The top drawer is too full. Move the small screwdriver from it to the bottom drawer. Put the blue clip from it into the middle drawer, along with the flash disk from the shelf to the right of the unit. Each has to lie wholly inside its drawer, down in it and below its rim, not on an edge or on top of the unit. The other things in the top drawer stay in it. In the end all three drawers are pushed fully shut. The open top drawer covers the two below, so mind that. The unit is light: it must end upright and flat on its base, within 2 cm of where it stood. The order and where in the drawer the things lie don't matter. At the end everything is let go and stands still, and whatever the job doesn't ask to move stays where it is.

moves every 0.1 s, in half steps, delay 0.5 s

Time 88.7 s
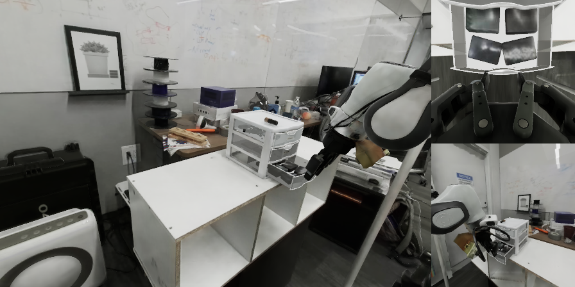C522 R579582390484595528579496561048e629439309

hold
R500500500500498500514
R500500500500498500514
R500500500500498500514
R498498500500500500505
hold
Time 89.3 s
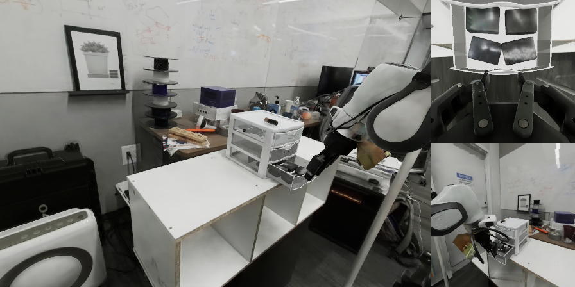C522 R579582390483594529580496560048e629439309

hold
hold
hold
hold
hold
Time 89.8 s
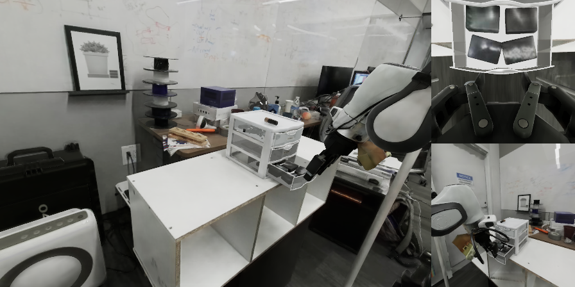C522 R580582390483594529579496561063e629438308

hold
R504490491
R512478481
R512458479498498498500
R513440477
R497412488490494494500
R482390502488490492500
R463366516483488489500
R449348530483486489500
R443348537481486488500
R439356540481486490500
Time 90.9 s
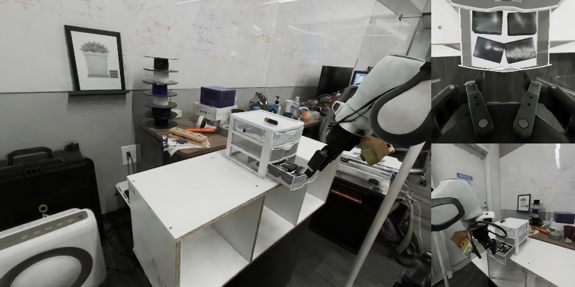C522 R579575388483594528579496561063e631436303

R434390552482488492500
R426420562484490491500
R417462580488492492500
R407496598490494494500
R414524601493496495500
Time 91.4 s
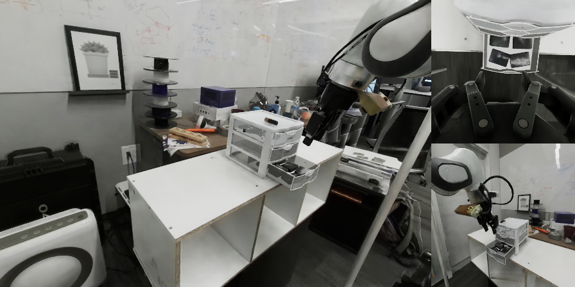C522 R570548391486597519574497567063e635433293

R424540601492500493500
R445544584494502493500
R462540568494502493500
R478530548496504493500
R491520533496504493500
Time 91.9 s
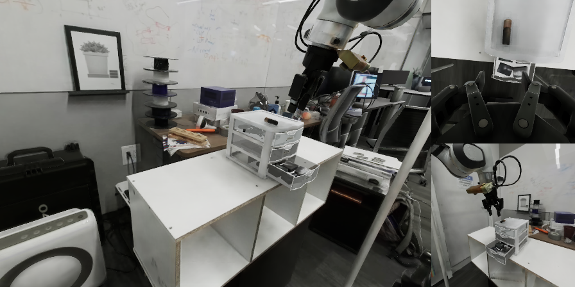C522 R556534401486598514570500571063e631435298

R499514523498504492500
R504510518499504494500
R505510515499504494500
R505512515499504494500
R505512515499504494500
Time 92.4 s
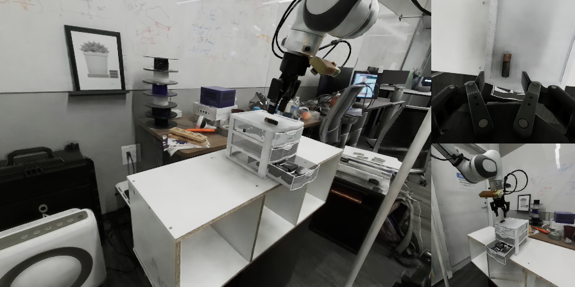C522 R548539410486598511569501572063e625440310

R503512514
R502508510
R501504504
hold
R499496496
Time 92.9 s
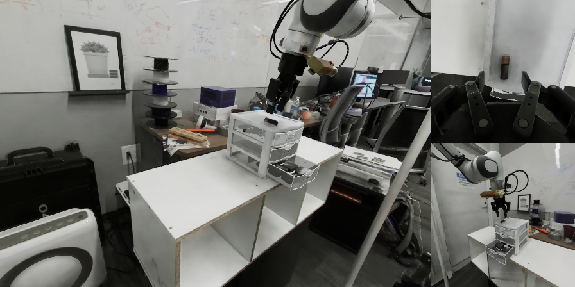C522 R548540411488599511570500571063e624441311

R499496496
R501496496
R503498495
R503498497
R503498497
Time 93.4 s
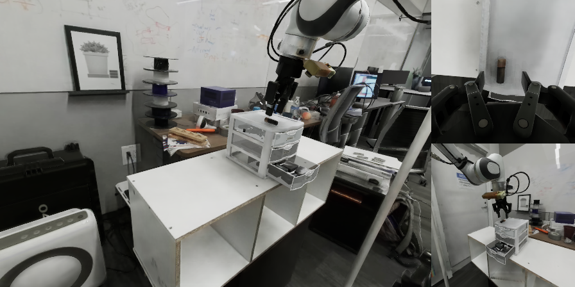C522 R548541413489599511571500571063e623442313

R503498497
R503498497
R503498495
R503498495
R503498495
R503498495
R501500496
R501502496
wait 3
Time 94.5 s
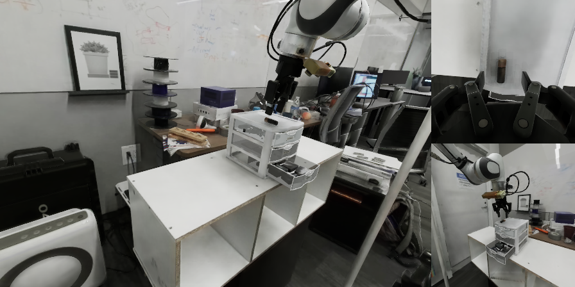C522 R548541413489599511571500571063e623442313

hold
hold
hold
R497514503500500500480
R497528503500500500480
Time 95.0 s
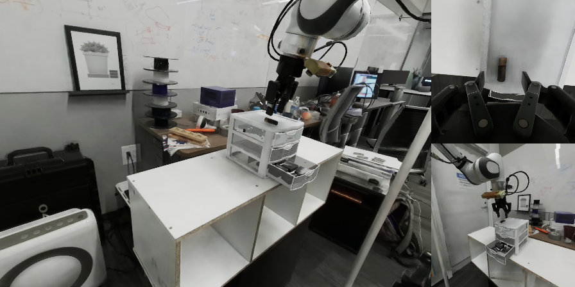C522 R548541412490599511571500571063e623442313

R497536505500500500483
R493542508500500502493
R492534512
R491526514
R491516514
R489510515
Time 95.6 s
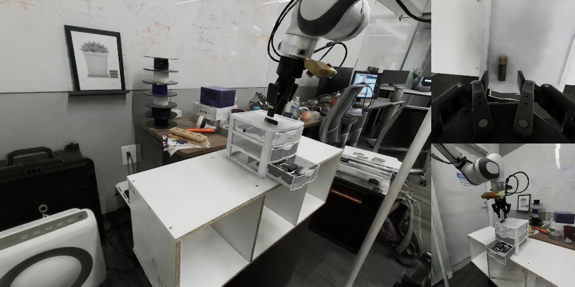C522 R549542411490599510571500571042e623442313

R489510515
R490510512
R494508510
R495504507
R495500507
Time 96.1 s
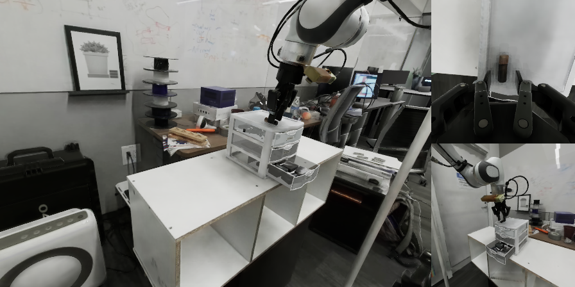C522 R549545411490599510571500571042e623442313

R497496505
R497496503
hold
hold
hold
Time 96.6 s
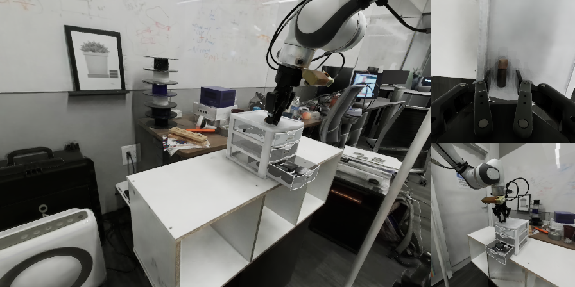C522 R548547412489599511571500571042e622443314

hold
R502500498500500498460
R502500498500500498460
R502498498500500498461
R502498498500500498472
R504500499500500498482
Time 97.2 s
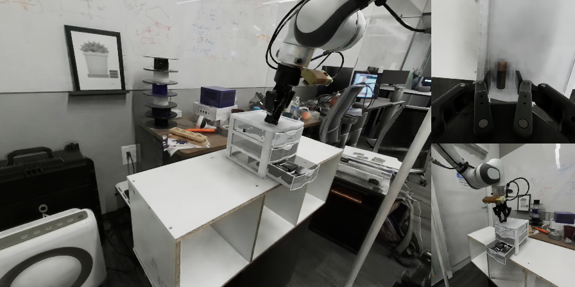C522 R548547413489599511571500570042e622443315

R504500499500500498486
R504500499500500500486
R502498500500500500486
hold
hold
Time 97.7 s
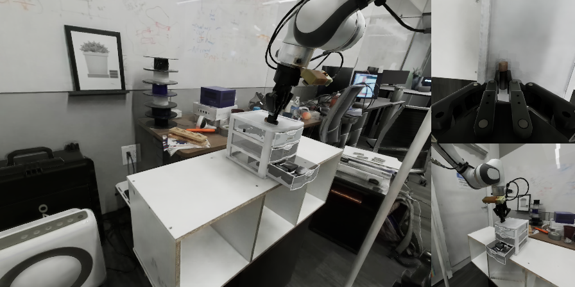C522 R547547413489599511571500571014e622443315

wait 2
R503484497
R505468495
R520456487500502500490
R534446478500504500490
R565458461500510500490
R592474445500514500490
R612494430498516502490
R620506422498518502490
R601524430501516504490
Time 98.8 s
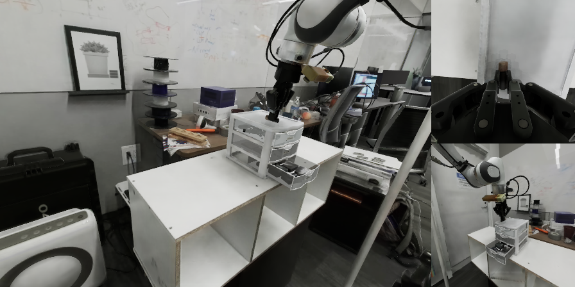C522 R548544413490599511571500570014e623442313

R581542441503514505490
R550576458504510507490
R528604471504508507490
R513626483504506507490
R502640491503506505490
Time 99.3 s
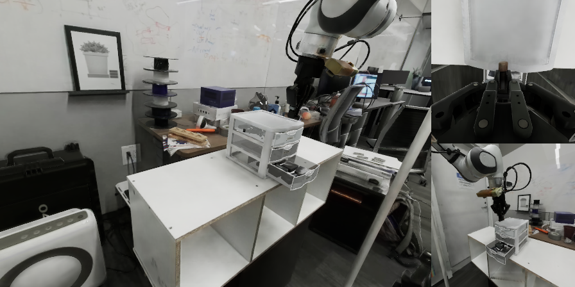C522 R565541406493599510576499565014e629437305

R498640498503504505490
R497636503503504505490
R499616504503504503490
R501596504503504503490
R500568502503504503490
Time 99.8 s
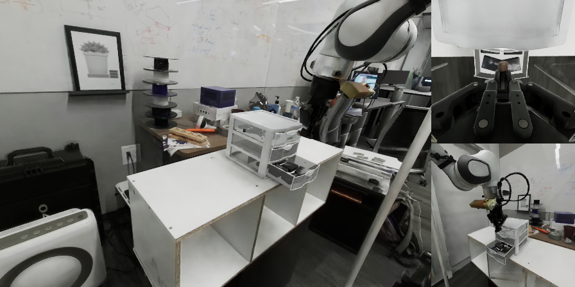C522 R572557400493599511578499563014e630437304

R500548502505504503490
R498526502505504503490
R499512504505502503490
R498504502505502503490
R498500502505502503490
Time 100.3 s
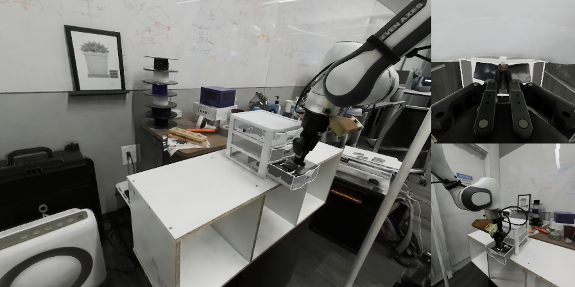C522 R572578400492599510578500563014e625442314

R498500502505502503490
R498500502505502503540
R500502500505502503540
R502502498502502502540
R503504495500502502539
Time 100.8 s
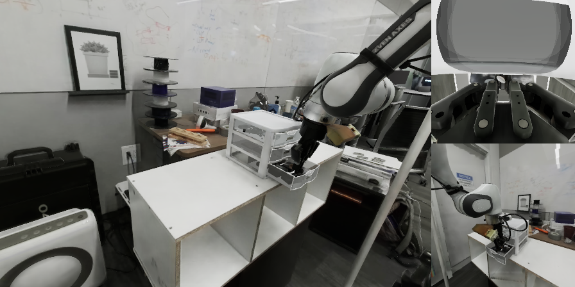C522 R572582400492599510578500562014e624444317

R503502495500502500529
R502500498500502500520
R502498500500500500510
hold
hold
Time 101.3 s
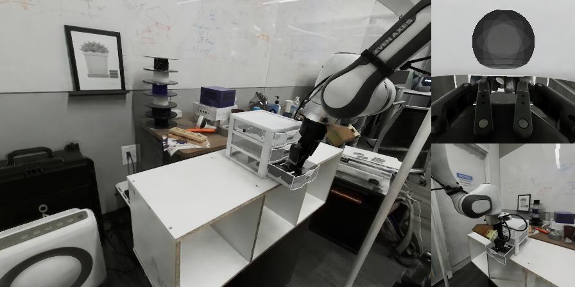C522 R571582401491599512579500562044e624444317

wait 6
R502480500
R502462500
R506438490
R512422481
R532432452
R550448428498500498500
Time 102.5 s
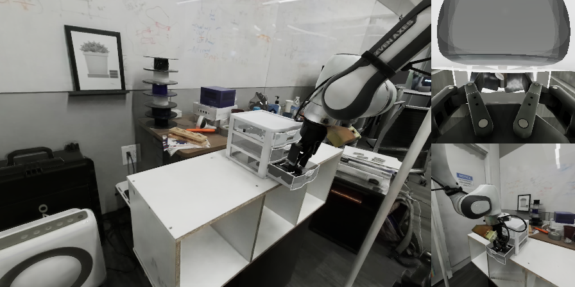C522 R572582401491599512579500561064e625443316

R565476406500500498500
R572494392
R563520406
R551540427502500500500
R530562459
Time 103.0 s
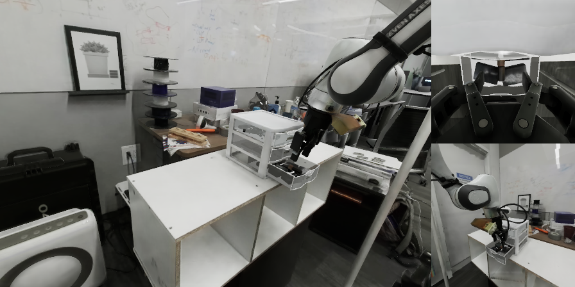C522 R573571400490598514579499561064e628439309

R515580484
R494572511
R479564533
R469544546
R465528553
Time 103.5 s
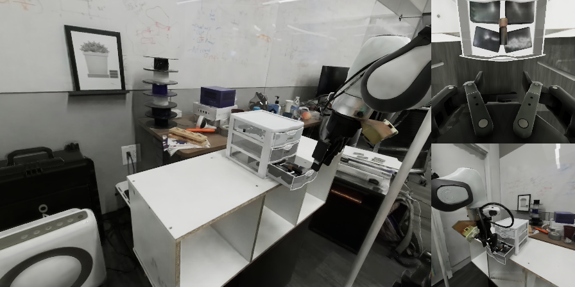C522 R583574384491599514579498561064e632435301

R458518560505502503500
R453514564509502504500
R442514572514502507500
R436516580516502509500
R432516583517502511500
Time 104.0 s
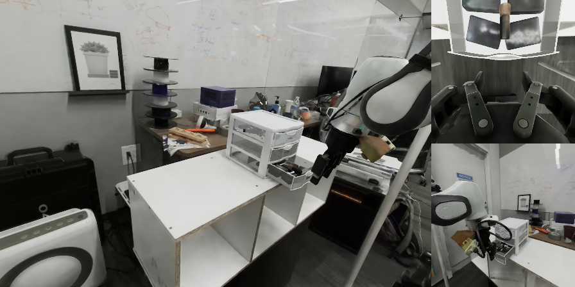C522 R582583386491598515579498562064e629438307

R434518582514502509500
R444518570512502508500
R454518559510502506500
R461518547507502505500
R468516540505502503500
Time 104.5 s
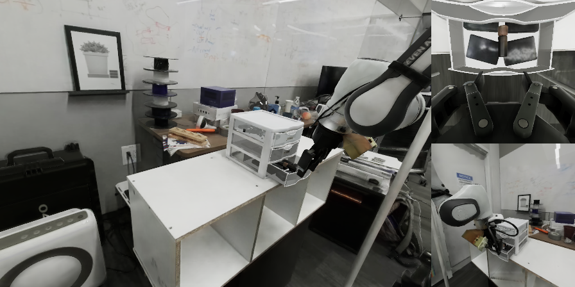C522 R575582396487597522579497562064e626441313

R476516530
R482514522
R485514518
R489512515
R488512513
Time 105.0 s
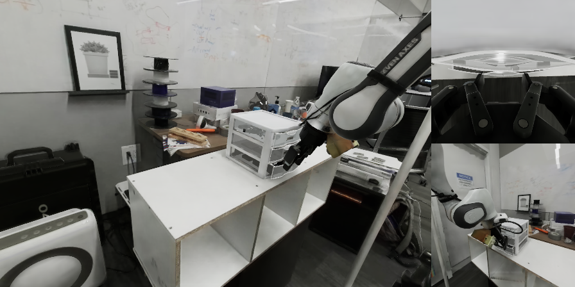C522 R568583405483594528579496562064e623445318

R488512513
R490512510
R492510508
R495506505
hold
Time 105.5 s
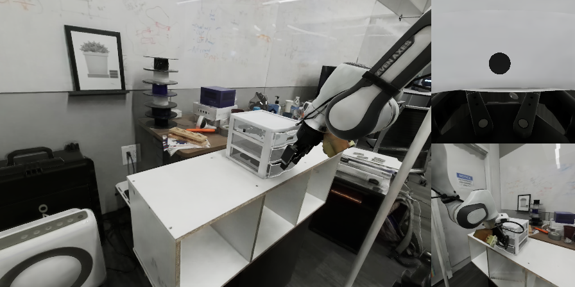C522 R567583407482594529579496561064e622446320

hold
R500496502
R500496502
R500496502
R500496502
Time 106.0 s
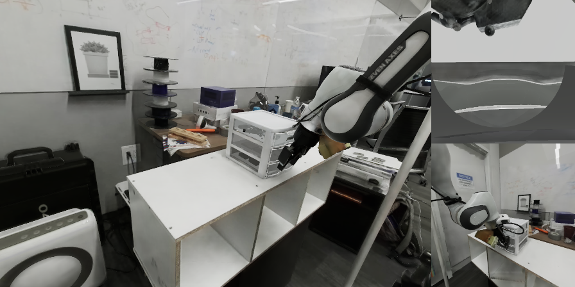C522 R565585408482594529579496561064e620448321

R500496500
R500496502
R500496500
R500496500
R500496500
R500496500
R500496500
R500496500
R500496500
R500496500
R510492488500500500510
R520488477500500500510
R537472453498500498508
R553458427491500496500
R566442408484500493500
R575430395477500491500
R570430399477498491500
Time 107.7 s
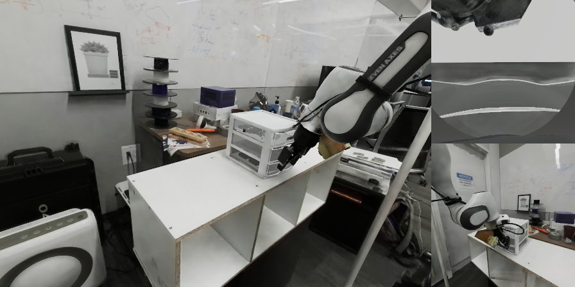C522 R566584409482594530579496561075e621446319

R563434404477496491500
R549454417480494494500
R541472427482494494500
R530494442487494495500
R523508454489494496500
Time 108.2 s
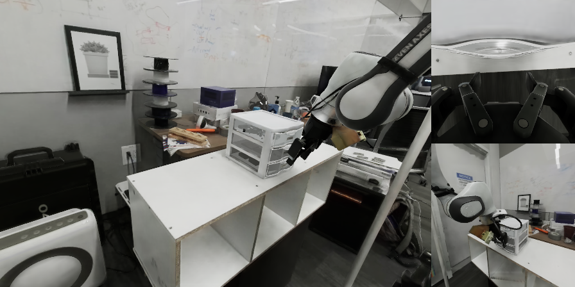C522 R573574401485595526581497559075e627440311

R518514461489494498500
R515516466491494498500
R513516468491494498500
R513514468491494498500
R510512473493496497500
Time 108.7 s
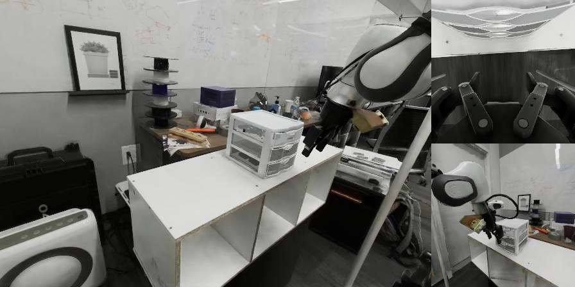C522 R577565394487597521581498559075e633435300

R508504482
R504500491
R501498496
hold
hold
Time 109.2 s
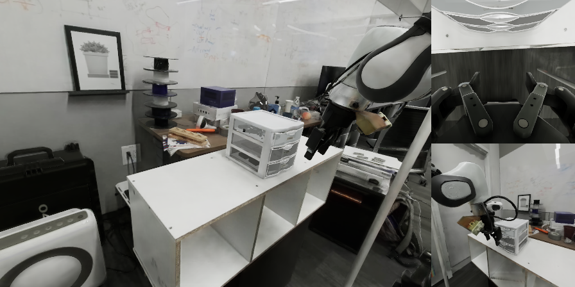C522 R579567391487598518580500560075e633435300

hold
hold
hold
hold
hold
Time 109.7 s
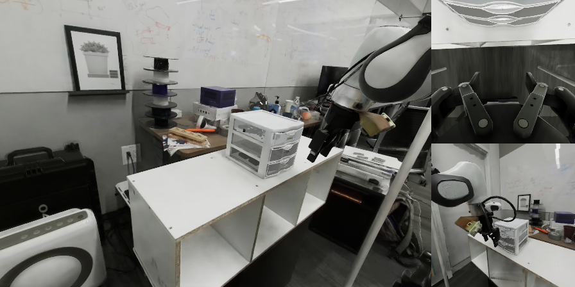C522 R579567390488598517579500561075e634434299

hold
hold
hold
hold
hold
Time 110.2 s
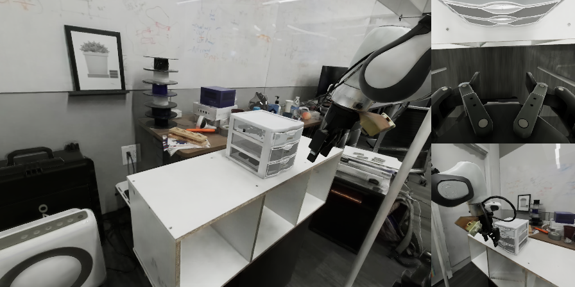C522 R579567390488598517579500561075e634434299

hold
hold
hold
hold
hold
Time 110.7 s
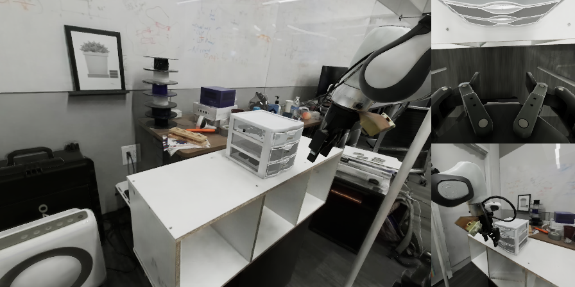C522 R579567390488598517579500561075e634434299

done
